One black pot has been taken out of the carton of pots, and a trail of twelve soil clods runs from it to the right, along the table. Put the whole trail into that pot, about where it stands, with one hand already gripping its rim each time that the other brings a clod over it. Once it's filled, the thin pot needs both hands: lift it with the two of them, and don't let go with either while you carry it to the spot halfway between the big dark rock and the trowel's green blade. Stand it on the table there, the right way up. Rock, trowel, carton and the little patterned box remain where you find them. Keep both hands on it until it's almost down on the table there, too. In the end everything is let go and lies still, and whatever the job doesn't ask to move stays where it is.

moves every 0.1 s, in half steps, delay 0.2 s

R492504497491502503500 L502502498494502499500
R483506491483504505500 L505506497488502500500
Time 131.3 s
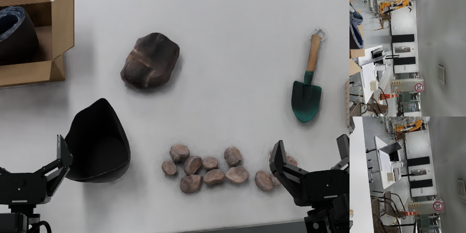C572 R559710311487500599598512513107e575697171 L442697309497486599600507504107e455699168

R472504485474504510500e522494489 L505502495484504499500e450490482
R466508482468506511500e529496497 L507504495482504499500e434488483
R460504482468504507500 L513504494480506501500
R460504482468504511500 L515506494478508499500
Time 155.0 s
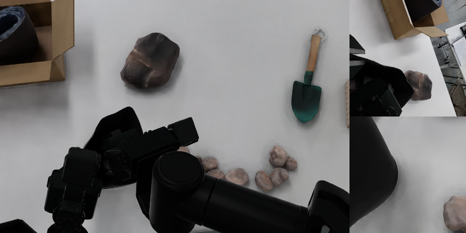C572 R469749306458589515535531411046e559676251 L460724302496564576596523485009e422693191

hold
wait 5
R511474496
R524450492
R540424492
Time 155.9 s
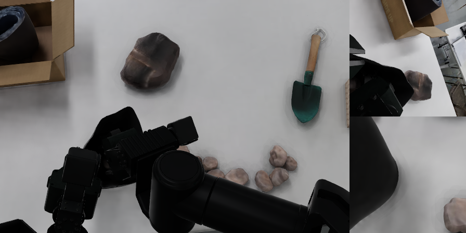C572 R469746305457589514535531412046e561675252 L460724302497564576596523485009e422693191

R548408491e561502502
R548398491e559500501
R547402483
R559434487501498496500
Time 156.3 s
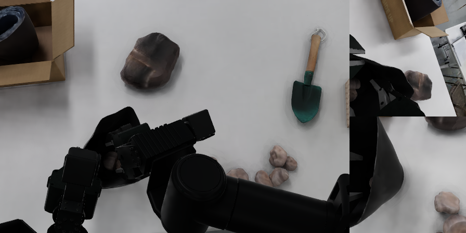C572 R476731303458590515536531412046e570674253 L460724302497564576596523485009e422693191

R568464495500498490500
R564484494498498488500
R557506497498496488500
R561530498497496483500
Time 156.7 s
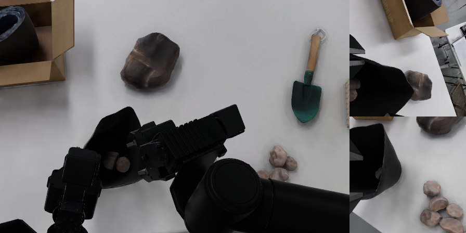C572 R489719299462592512539527412046e581671255 L460724302496564576596523485009e422693191

R567542497495496481500
R543524499498498489500
R544526501498500489500
R553536498496498485500
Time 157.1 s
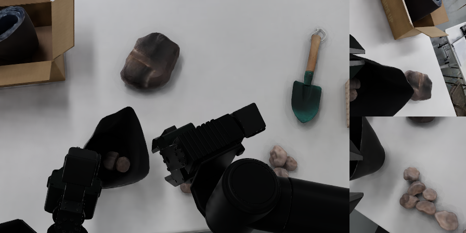C572 R500725298471595509544521413046e587669255 L460724302496564576596523485009e422693191

R565544498495496481500
R542528501498498488500
R542528501498498488500
R555536497496496485500
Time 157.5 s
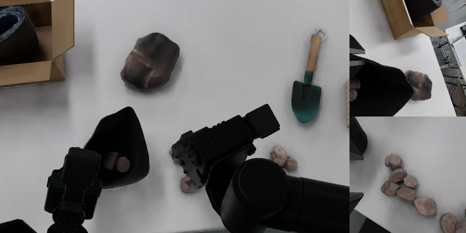C572 R509731298481598506548514413046e591668254 L460724302496564576596523485009e422693191

R565542498497498483500
R545528499498500488500
R535522499498498489500
R534522501497498491500
